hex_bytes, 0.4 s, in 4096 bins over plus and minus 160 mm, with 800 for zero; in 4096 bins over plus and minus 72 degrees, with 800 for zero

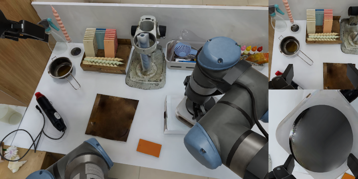R 149 617 235, 0 100 0, 17 0 -99, 88. L -310 345 344, 11 88 46, 99 -4 -16, 87. Camera 750, -8 89 45, 100 9 0

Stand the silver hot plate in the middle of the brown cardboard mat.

7FC8017FC7FE7FD7FB2EC800800800800800800014
